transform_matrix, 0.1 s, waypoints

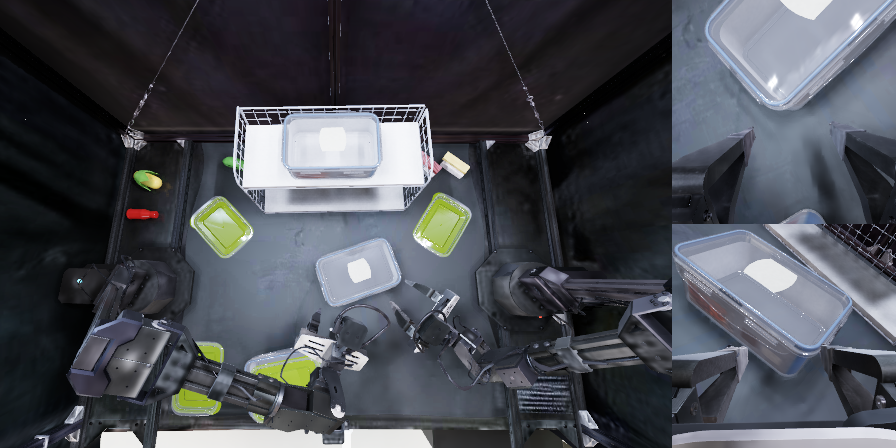R -14 -159 73, 62 63 -47, 78 -56 27, 56. L -68 5 69, 65 -2 -76, -34 -90 -27, 59. Camera -3 -3 771, 22 0 -97, 0 -100 0
right matrix: 0.088 0.782 0.617 -0.014 0.532 -0.561 0.634 -0.159 0.842 0.272 -0.465 0.073; gripper: 0.056
left matrix: 0.683 -0.342 0.645 -0.068 -0.435 -0.900 -0.015 0.005 0.586 -0.271 -0.764 0.069; gripper: 0.059

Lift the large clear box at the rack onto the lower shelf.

right matrix: 0.079 0.771 0.631 -0.006 0.542 -0.565 0.622 -0.164 0.837 0.293 -0.463 0.070
left matrix: 0.688 -0.336 0.643 -0.063 -0.414 -0.910 -0.032 -0.001 0.596 -0.244 -0.765 0.082
